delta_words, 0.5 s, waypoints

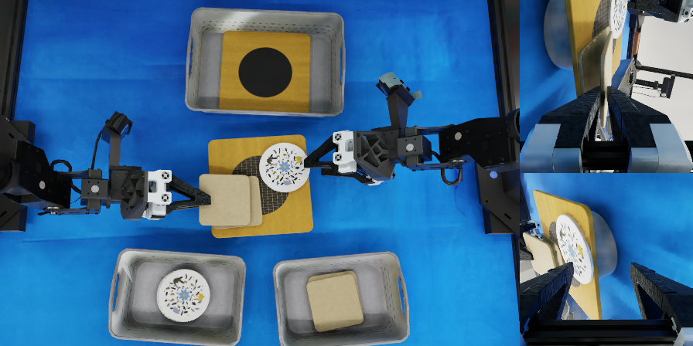R 104 727 171, -81 58 2, 58 81 -3, 55. L -82 700 112, 94 34 3, 34 -94 2, 4. Camera 786, 1 98 21, 100 -1 0

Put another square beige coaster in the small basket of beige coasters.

R right 0 open 1 L right 38 up 55 near 42 tipnear 8 cw 6 close 4
